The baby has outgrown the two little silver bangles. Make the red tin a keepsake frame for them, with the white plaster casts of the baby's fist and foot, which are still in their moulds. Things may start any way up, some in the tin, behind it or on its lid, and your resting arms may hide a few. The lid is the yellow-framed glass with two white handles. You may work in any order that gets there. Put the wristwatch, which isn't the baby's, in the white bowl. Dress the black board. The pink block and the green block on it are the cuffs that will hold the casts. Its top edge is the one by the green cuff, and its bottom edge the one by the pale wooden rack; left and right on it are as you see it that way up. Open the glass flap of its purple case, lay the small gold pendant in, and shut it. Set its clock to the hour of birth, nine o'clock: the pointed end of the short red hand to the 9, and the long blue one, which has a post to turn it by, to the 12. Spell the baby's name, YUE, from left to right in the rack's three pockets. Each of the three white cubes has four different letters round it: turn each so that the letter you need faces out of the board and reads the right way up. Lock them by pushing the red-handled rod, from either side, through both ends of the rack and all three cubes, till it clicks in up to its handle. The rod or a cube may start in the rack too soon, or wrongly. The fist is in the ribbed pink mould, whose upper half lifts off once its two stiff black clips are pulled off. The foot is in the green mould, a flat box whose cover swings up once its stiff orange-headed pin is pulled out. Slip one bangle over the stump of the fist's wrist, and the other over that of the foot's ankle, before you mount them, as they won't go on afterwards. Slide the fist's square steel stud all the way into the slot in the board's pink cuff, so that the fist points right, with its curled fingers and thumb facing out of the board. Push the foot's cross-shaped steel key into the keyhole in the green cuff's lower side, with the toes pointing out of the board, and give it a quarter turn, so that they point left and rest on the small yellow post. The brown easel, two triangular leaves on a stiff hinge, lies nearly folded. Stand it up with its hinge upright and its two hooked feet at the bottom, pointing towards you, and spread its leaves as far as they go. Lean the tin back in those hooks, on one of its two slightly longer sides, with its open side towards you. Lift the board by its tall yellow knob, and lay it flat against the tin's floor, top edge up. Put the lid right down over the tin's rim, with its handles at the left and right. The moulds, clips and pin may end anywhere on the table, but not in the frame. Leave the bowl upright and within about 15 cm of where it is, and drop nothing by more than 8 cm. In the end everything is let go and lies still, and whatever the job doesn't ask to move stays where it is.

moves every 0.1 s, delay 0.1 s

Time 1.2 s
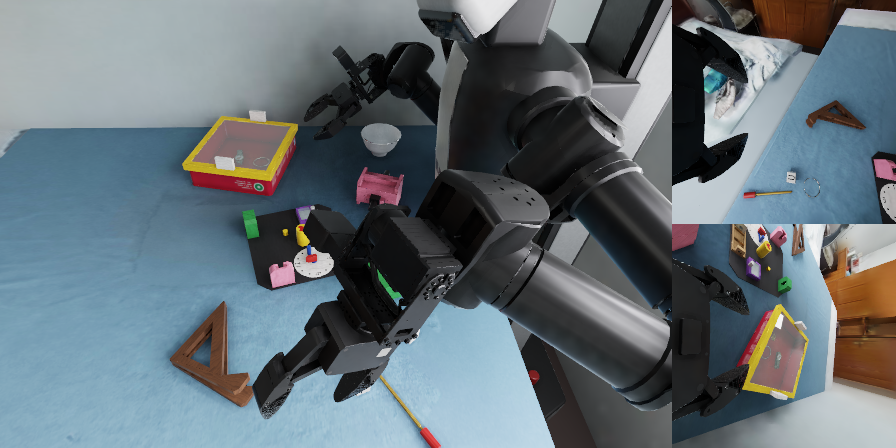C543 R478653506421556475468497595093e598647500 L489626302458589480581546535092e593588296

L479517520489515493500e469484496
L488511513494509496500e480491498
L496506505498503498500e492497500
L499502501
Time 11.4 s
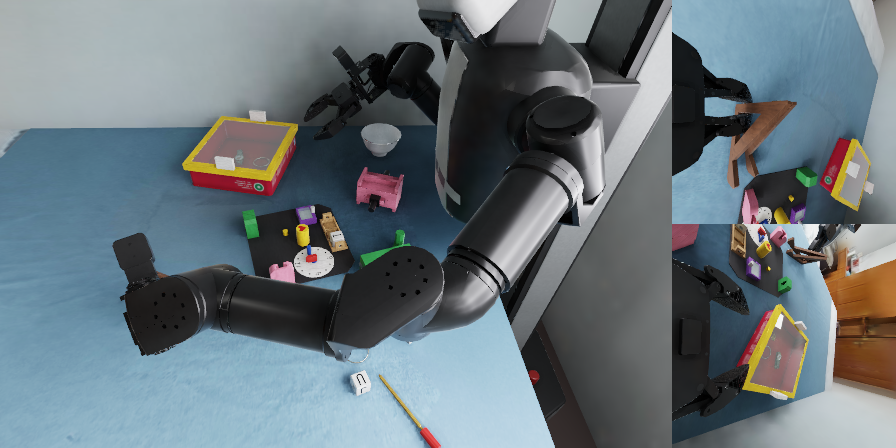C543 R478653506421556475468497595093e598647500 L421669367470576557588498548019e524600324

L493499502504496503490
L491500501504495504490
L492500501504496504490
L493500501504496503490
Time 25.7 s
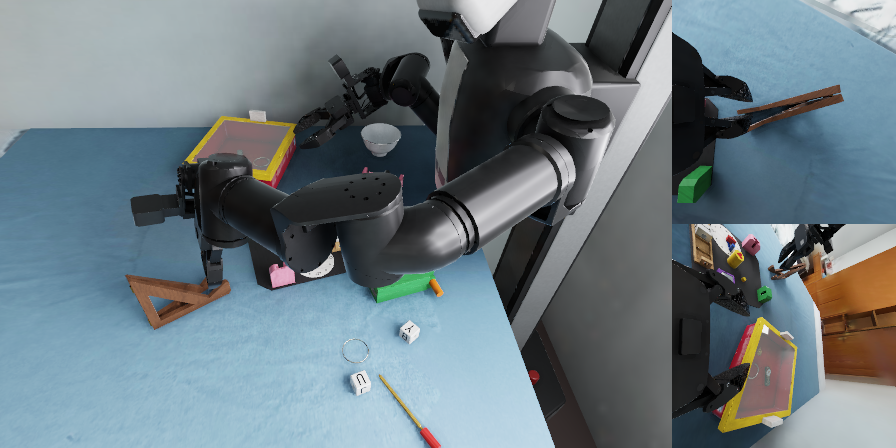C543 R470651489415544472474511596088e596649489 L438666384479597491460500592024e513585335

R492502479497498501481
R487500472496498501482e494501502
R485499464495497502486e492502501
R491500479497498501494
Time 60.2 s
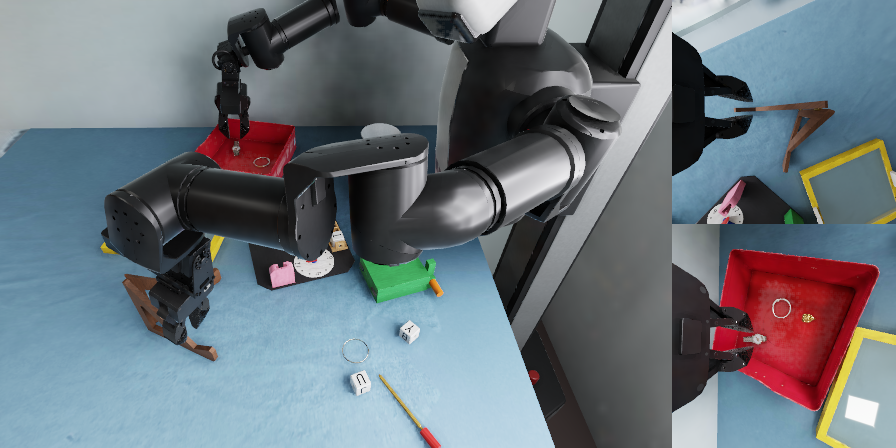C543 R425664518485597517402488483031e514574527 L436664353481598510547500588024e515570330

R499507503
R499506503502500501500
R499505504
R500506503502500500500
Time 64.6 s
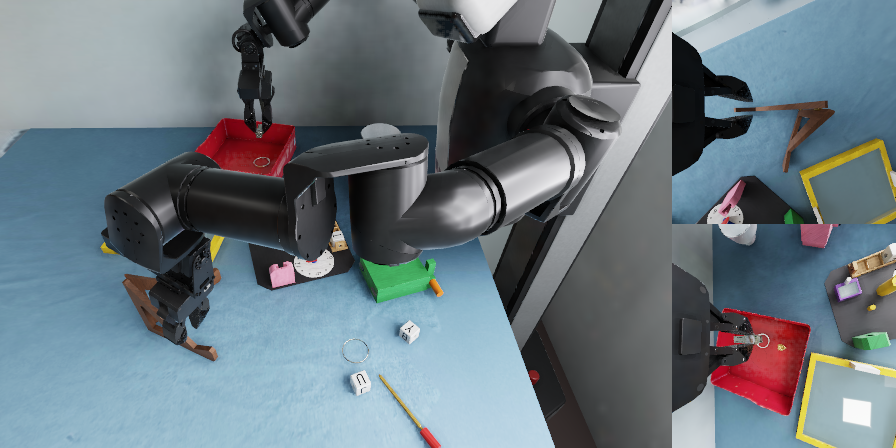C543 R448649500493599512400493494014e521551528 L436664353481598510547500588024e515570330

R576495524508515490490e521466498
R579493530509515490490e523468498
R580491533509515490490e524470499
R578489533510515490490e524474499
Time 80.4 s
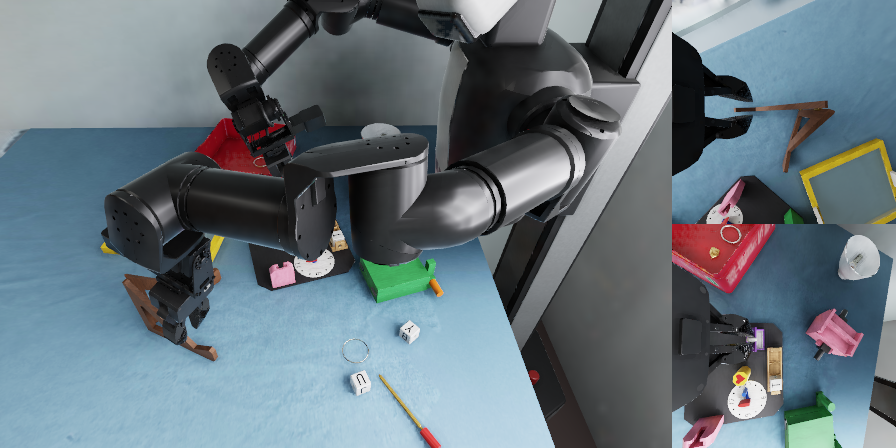C543 R480666446530595510531500405011e502566484 L436663353480598510547500588024e515570330

R500500500500501500513
R500500500500500500505
hold
hold
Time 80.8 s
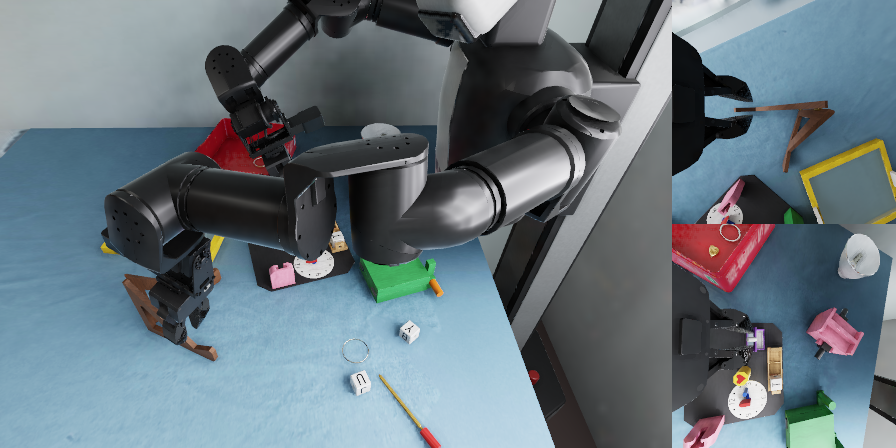C543 R480666446531595510530500405023e502567483 L436663353480598510547500588024e515570330

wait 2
R497490499
R493479498
R493484499e500501504
R496495501e499505507
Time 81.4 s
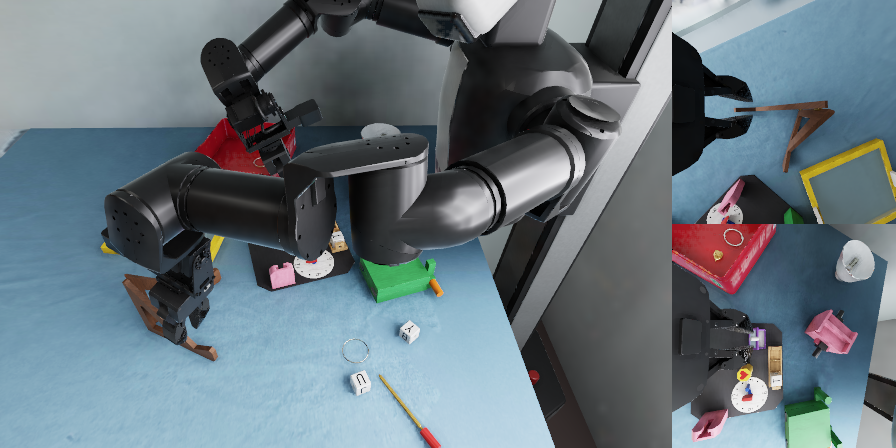C543 R479661445531595510531500405023e502566483 L436663353480598510547500588024e515570330

R502501498
hold
hold
hold
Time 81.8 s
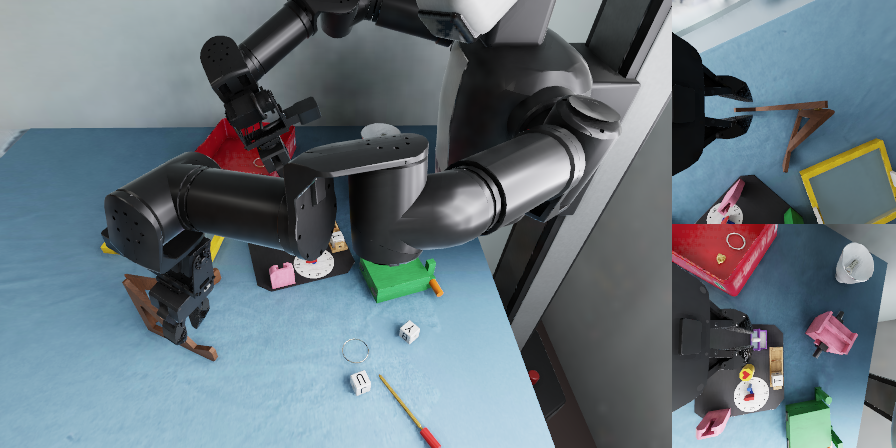C543 R478661445531595510531500405023e502566485 L436663353480598510547500588024e515570330

R489497503498502507500
R478493507496504514500
R471486510496502518500
R470485510496500518500
R471487512497498515500e508490528
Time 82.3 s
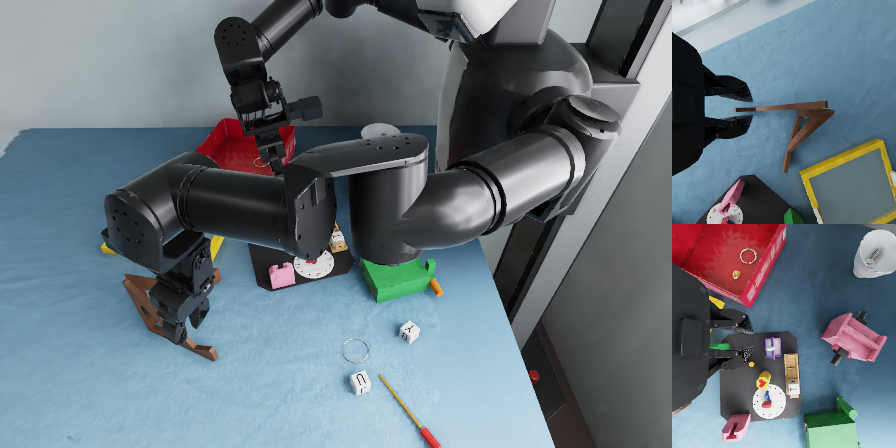C543 R468659449511599505527502404023e504559495 L436663353480598510547500588024e515570330

R470489515499496513500e506496521
R474492512499496511500
R475493512500493509506
R472493516501490508506
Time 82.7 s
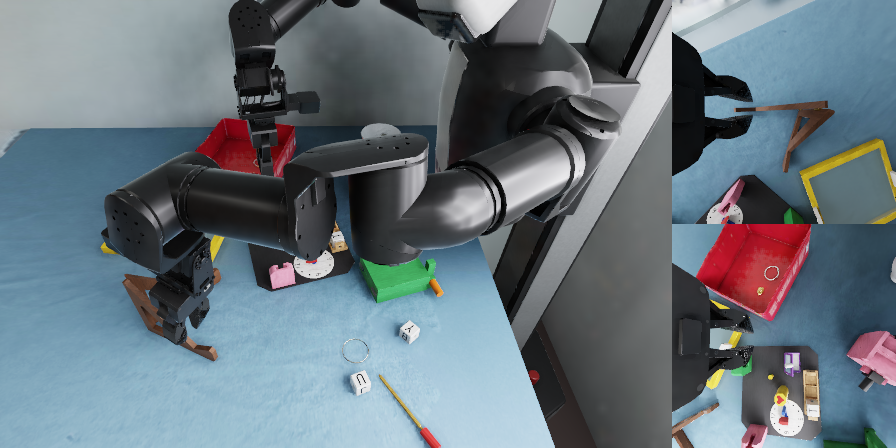C543 R457655455493600503532506405024e506556503 L436663353480598510547500588024e515570330

R473494516501491507505
R474496518501490505505
R474498520501487504500
R480498515501491504500
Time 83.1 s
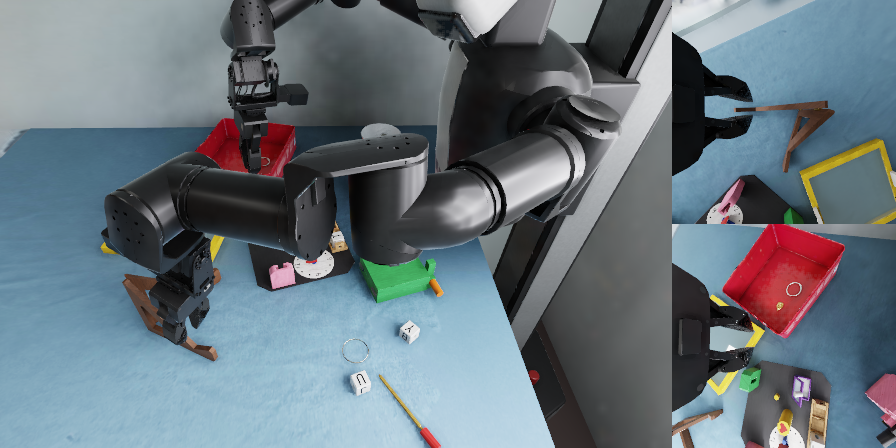C543 R445653463483598503547511412030e507557504 L436663353480598510547500588024e515570330

R482500516500489502500
R480501521501483501500
R480502525501483501505
R485504522500482501500e505493509
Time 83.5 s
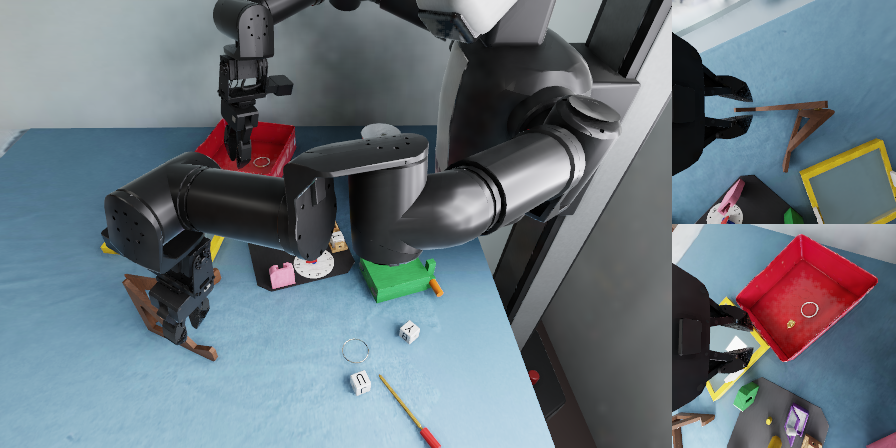C543 R436654471479598500563514424032e507558506 L436663353480598510547500588024e515570330

R488507522499482500500e506492512
R492507527500482499500
R496510526499483498500
R500512524498483498500
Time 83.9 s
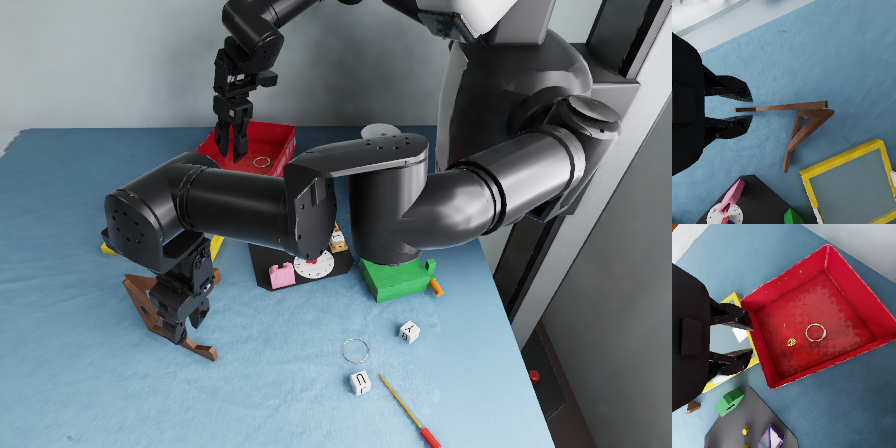C543 R431656479480598492582512443036e509557511 L436663353480598510547500588024e515570330

R505514523497483498500
R508515523496484497500
R512517521494485497500
R513517518494487497500
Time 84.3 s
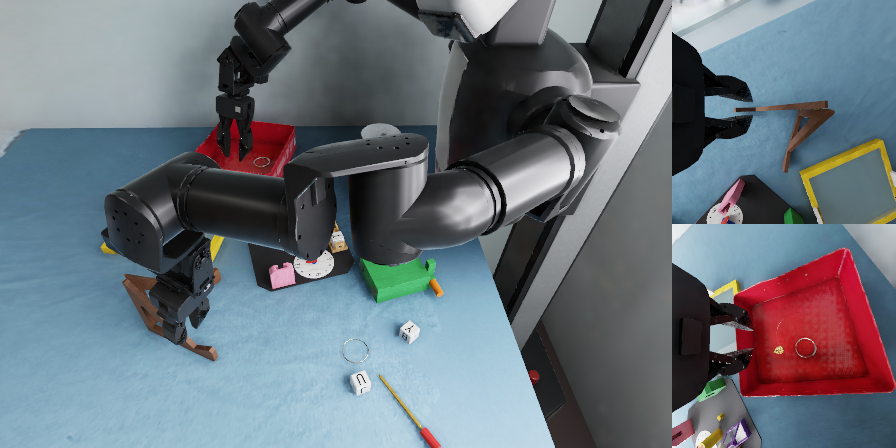C543 R432661486486597481594507466036e512559519 L436663353480598510547500588024e515570330

R513515515496491497500e506506512
R510511510497494498500
R508508509497495499500
R507507508497496499500
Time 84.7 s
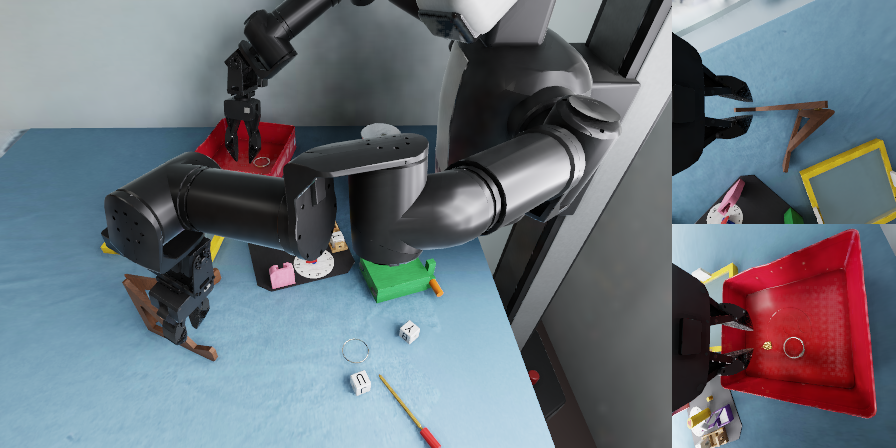C543 R436666490492596474597503478036e515562525 L436663353480598510547500588024e515570330

R507507507498497499500
R505505505499498499500
R505505504499498499500
R505505504498497499500
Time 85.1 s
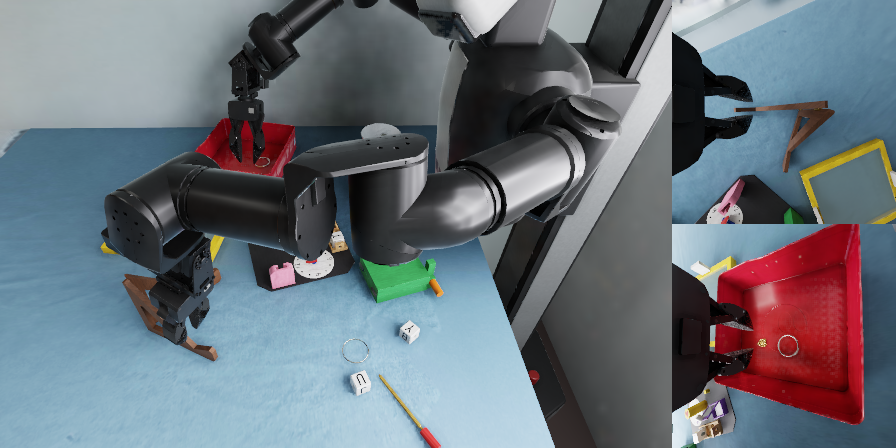C543 R438668492494595470599501483036e516564528 L436663353480598510547500588024e515570330

R505505505
R504505506499498500500
R503502503
R502502503
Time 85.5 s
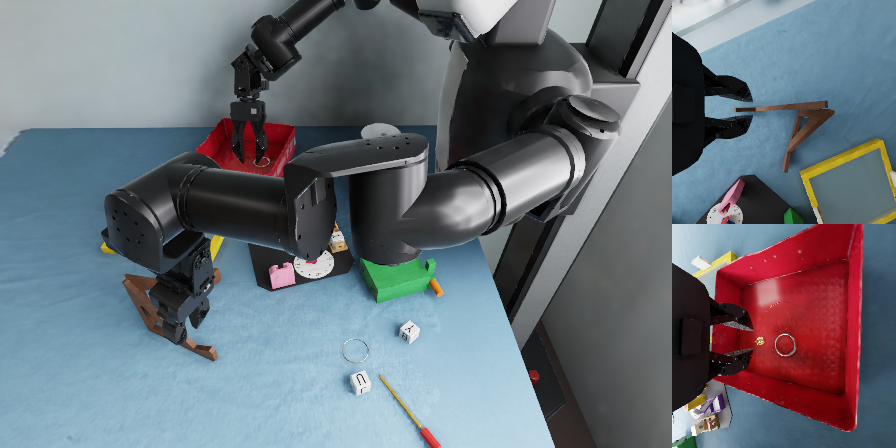C543 R440670493495595468599501487036e517565529 L436663353480598510547500588024e515570330

hold
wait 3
R502510497500501499500
R502520494500502499500
R502521494
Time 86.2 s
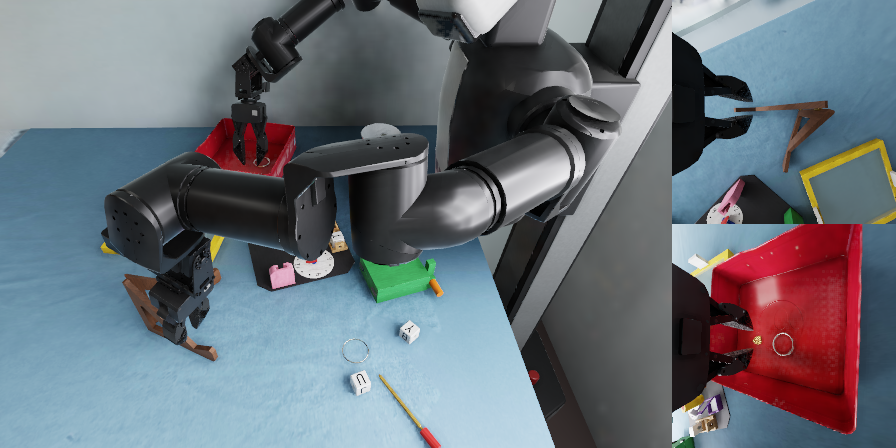C543 R440673493495595468599500486036e517566529 L436663353480598510547500588024e515570330

R501515495
R499508497
R499505497
R498502499500501501464
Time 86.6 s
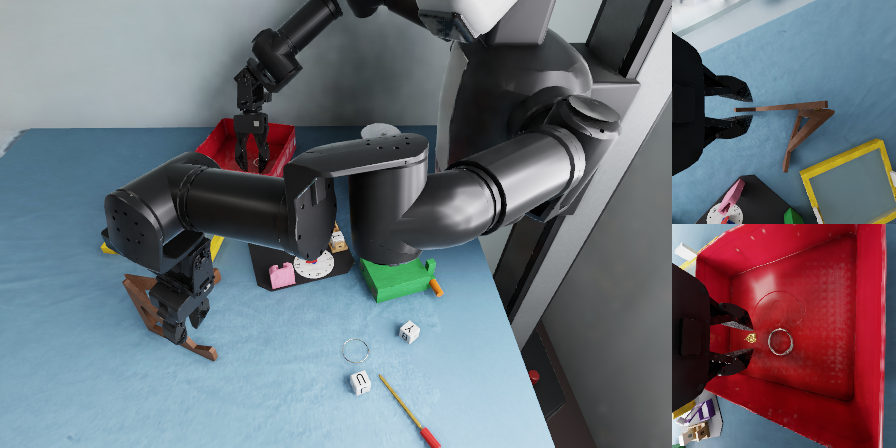C543 R441678492496595468599499485036e515569527 L436663353480598510547500588024e515570330

R499500499500500501464
R500499500500500500474
R500499501500501500481
R500499500500501500481
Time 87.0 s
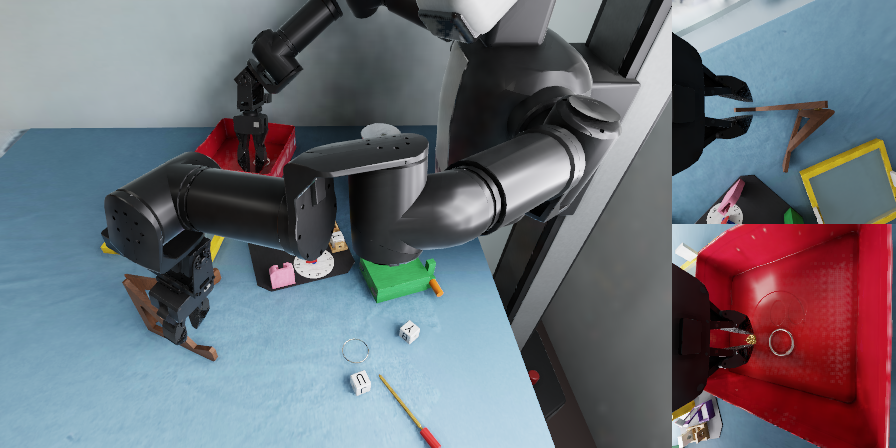C543 R441678491495595468599500485020e515569527 L436663353480598510547500588024e515570330

R500499500500500500481
R499495500
R499492500
R499481498
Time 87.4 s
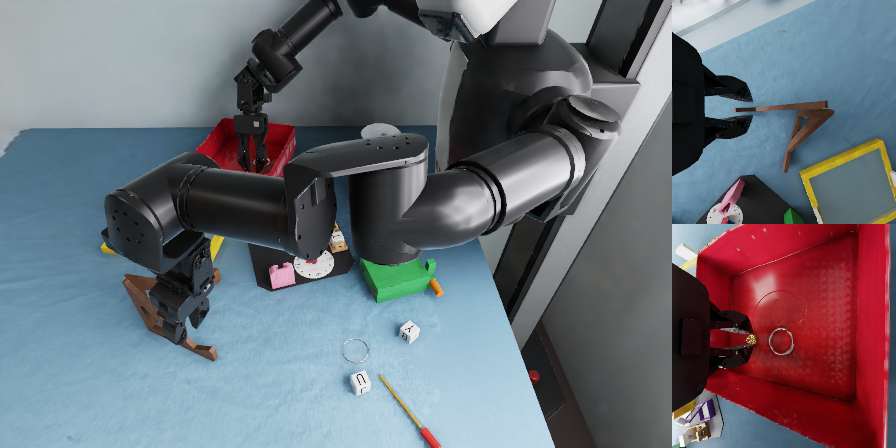C543 R441678491496595468599500485020e515569527 L436663353480598510547500588024e515570330

R500473496
R498468494
R498468494e504476498
R499468494e504476497
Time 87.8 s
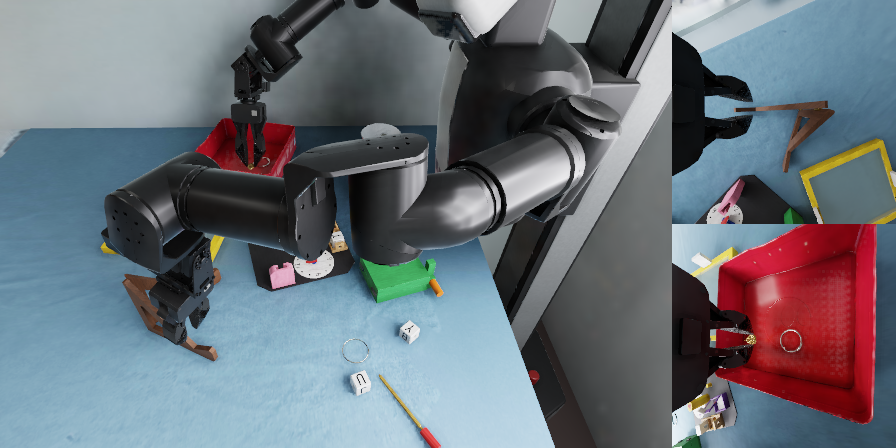C543 R441668489496595468599499485020e517563528 L436663353480598510547500588024e515570330

R499468496
R499481498
R499493499
hold
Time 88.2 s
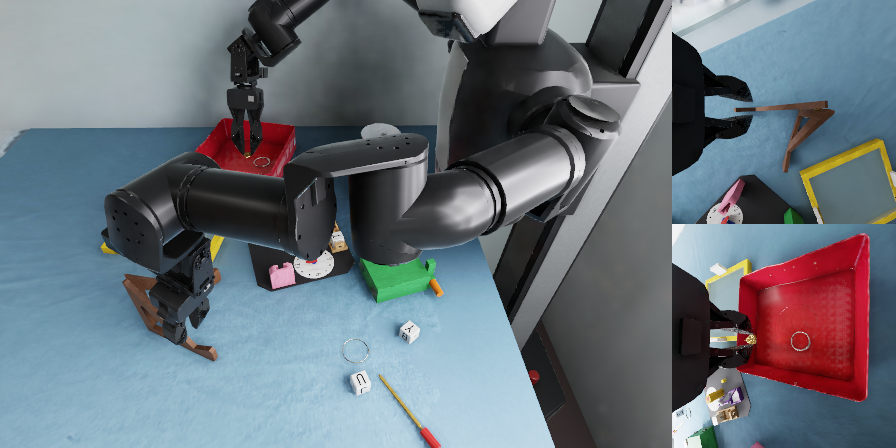C543 R441658488495595468599500485020e518556527 L436663353480598510547500588024e515570330

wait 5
R510486488502508499490
R521472476503516499490
R527462464503516500490
R528463464503515500490
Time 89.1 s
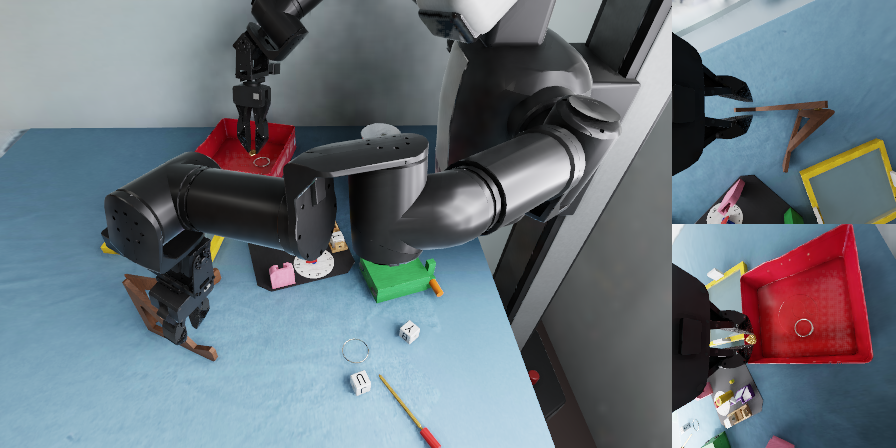C543 R445654484493596472596499472020e520551527 L436663353480598510547500588024e515570330

R526471468503512500490
R523477472502510500490e505477488
R522481476502510500490e505479488
R512488488502506501490
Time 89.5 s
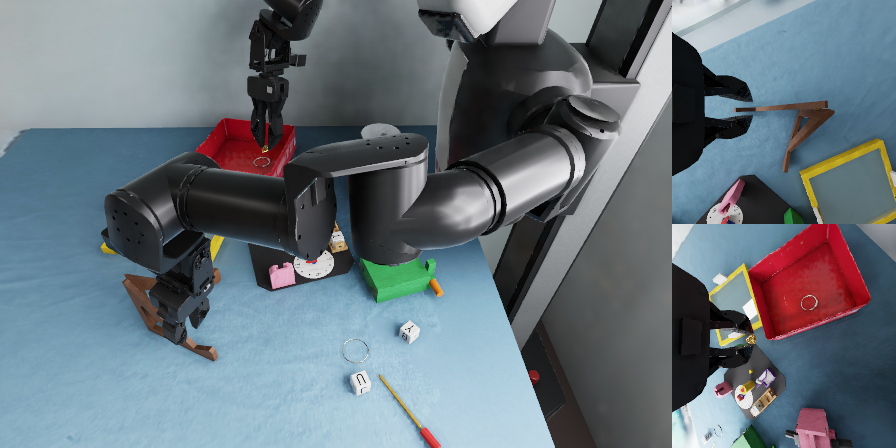C543 R458642471488597478587499450020e523540524 L436663353480598510547500588024e515570330

R513491486501506501490
R521491481501510501490
R525487475501510501490
R514491486501505500490
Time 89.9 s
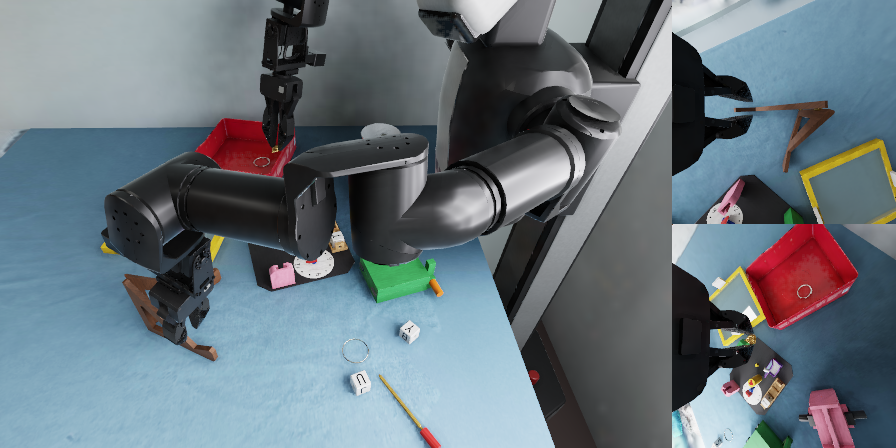C543 R466638464485597481579501439020e525536522 L436663353480598510547500588024e515570330

R515495487501505501490
R522498483500510502490
R528497478500511502490
R528503481500512503490
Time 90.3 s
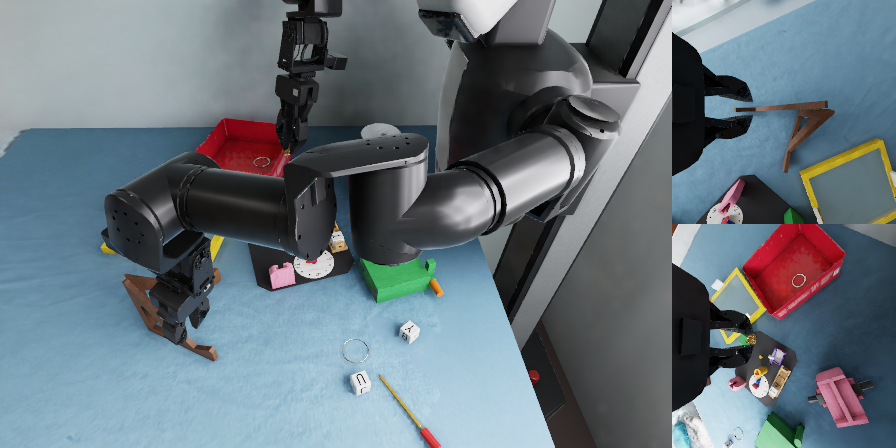C543 R473636458482597483573502432020e527532520 L436663353480598510547500588024e515570330

R528509481499512504490
R527512485499510503490
R523518489498510504490e501500501
R520525490497512505490e496506502
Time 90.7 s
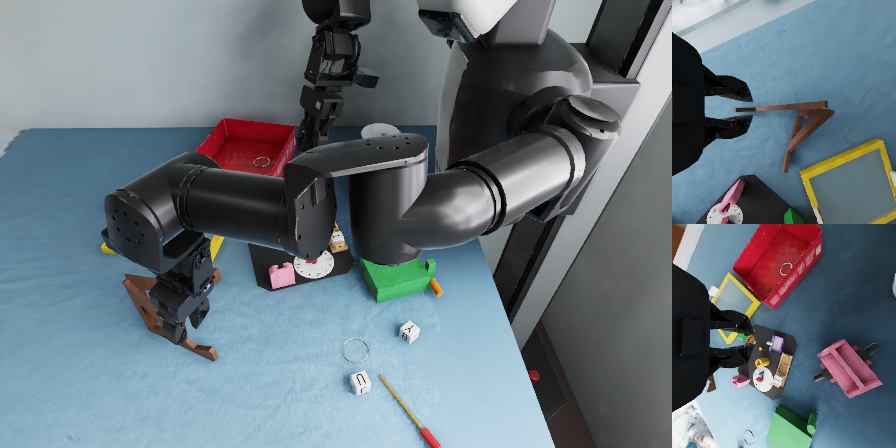C543 R484639449473595486558504418020e529530520 L436663353480598510547500588024e515570330

R520524494498509503490
R516529497497508504490
R509533499495509506490
R513536501496508503490
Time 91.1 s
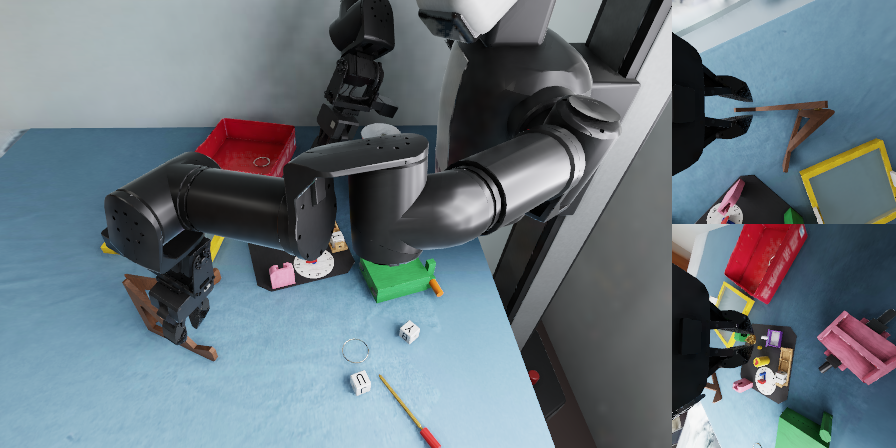C543 R488649447461591485544504411020e526534521 L436663353480598510547500588024e515570330

R510522501498504501490
R506518502498503501490
R499517502498504503490
R503520504498504502490e489515496
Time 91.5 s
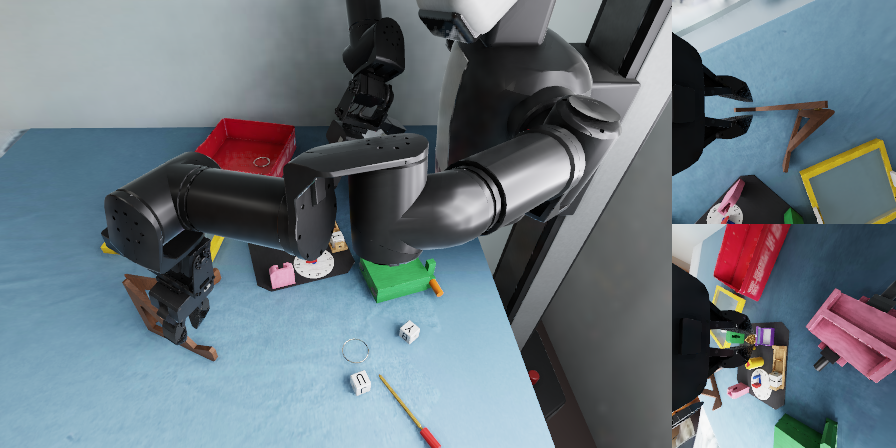C543 R490658447456589484538502407020e521542522 L436663353480598510547500588024e515570330

R503516502498503502490
R503513503
R502511502499502500490
R499508501
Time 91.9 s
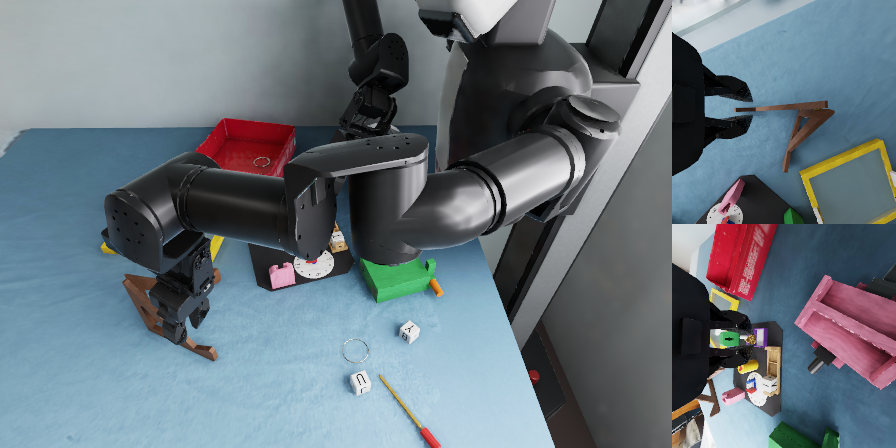C543 R491663448454587484535501406020e518547521 L436663353480598510547500588024e515570330

R500508502500502501490
R499506501
R501507501499501501490
R500506501
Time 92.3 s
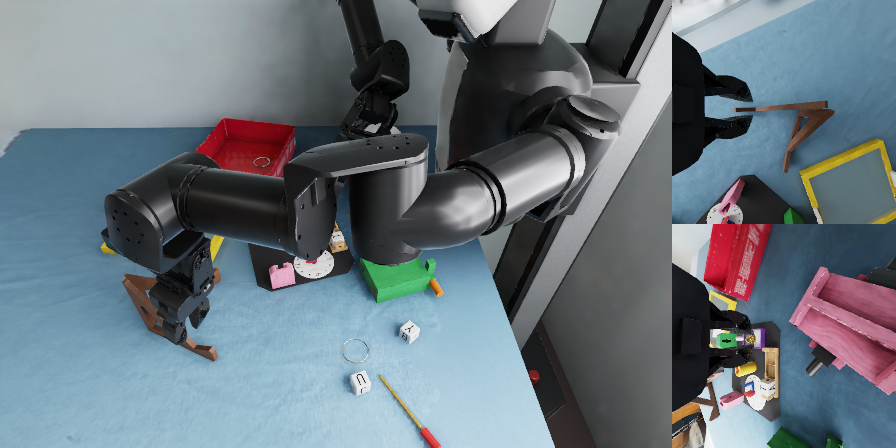C543 R490666448452586484532500405020e516550520 L436663353480598510547500588024e515570330

R502505501
hold
hold
hold
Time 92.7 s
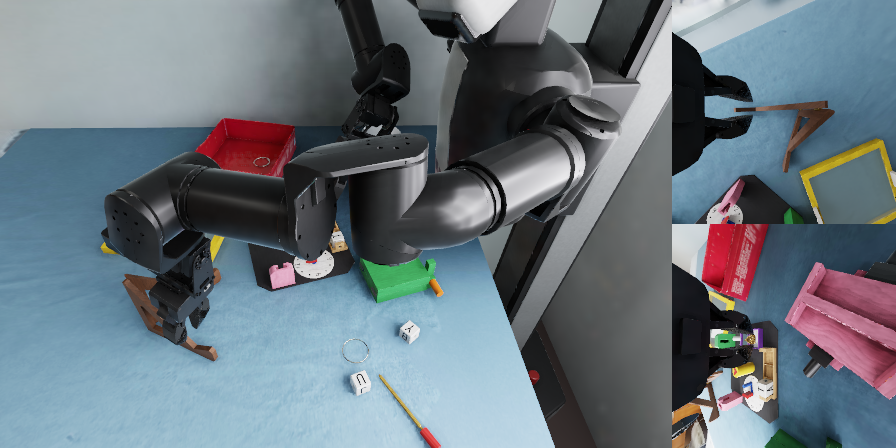C543 R490667448452586484532500405020e515552520 L436663353480598510547500588024e515570330

hold
R491508498
R483516495
R482515495
R486510496
R491507497
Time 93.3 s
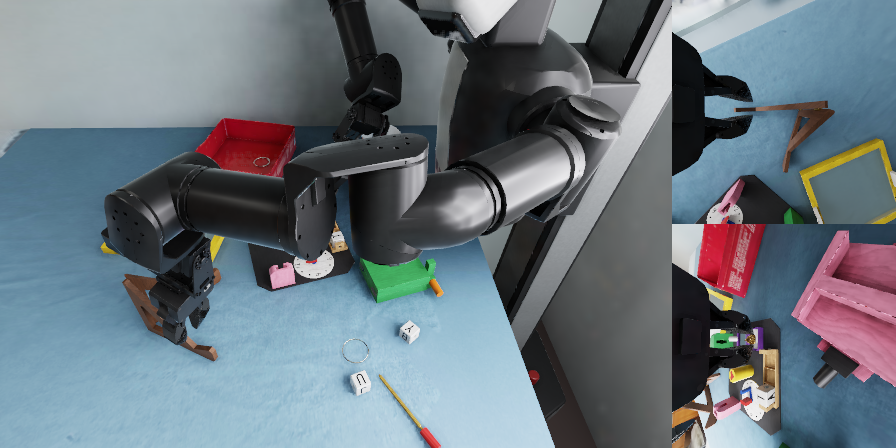C543 R485672447451586484531500405020e512554517 L436663353480598510547500588024e515570330

R496506498
R499506499
R499506499
R499504500500501500514
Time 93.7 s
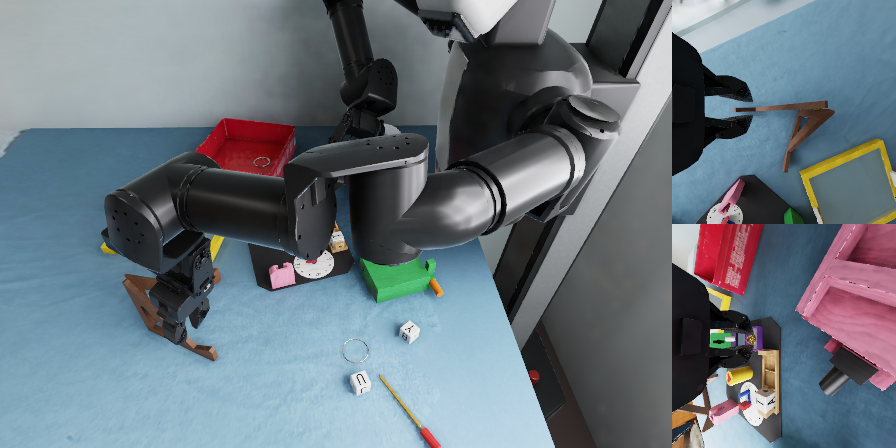C543 R483674446451586484532500405020e511556516 L436663353480598510547500588024e515570330

R500502500500500500507
R499500500500500500505
hold
hold
